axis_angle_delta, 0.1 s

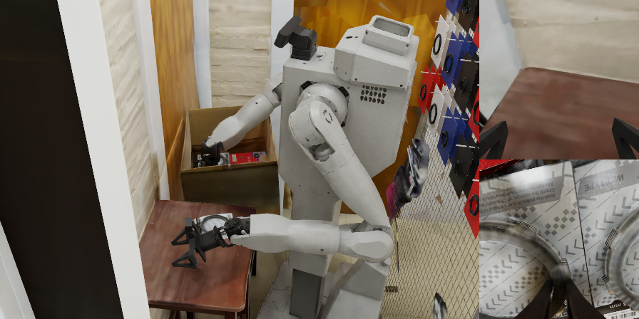R 498 -115 -127, 0 0 -100, -14 99 0, 14. L 339 494 89, 82 44 -36, 48 -88 0, 89. Camera -284 1474 1233, 31 -76 -56, -93 -38 0

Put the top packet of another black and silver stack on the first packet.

right position: 0.3 0.1 0.8; rotation: 0.00 -0.01 1.00 4.7; gripper: 0.0
left position: 0.0 0.0 0.0
